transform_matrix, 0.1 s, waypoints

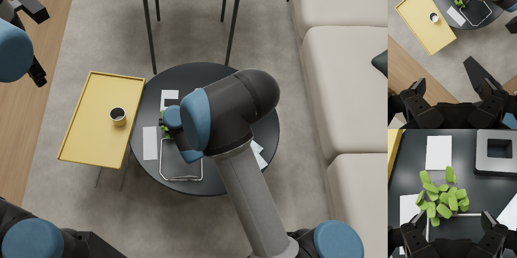R 518 40 124, 40 -1 -92, -2 -100 0, 80. L 334 347 703, 0 2 -100, -69 -73 -1, 85. Camera -114 -2 1284, 47 -2 -88, 0 -100 2
right matrix: 0.916 -0.021 0.401 0.518 -0.021 -1.000 -0.005 0.040 0.401 -0.004 -0.916 0.124; gripper: 0.080
left matrix: 0.725 -0.688 0.004 0.334 -0.688 -0.725 0.015 0.347 -0.008 -0.014 -1.000 0.703; gripper: 0.085

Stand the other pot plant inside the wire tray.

right matrix: 0.882 -0.009 0.470 0.469 -0.009 -1.000 -0.002 0.063 0.470 -0.002 -0.883 0.103; gripper: 0.085
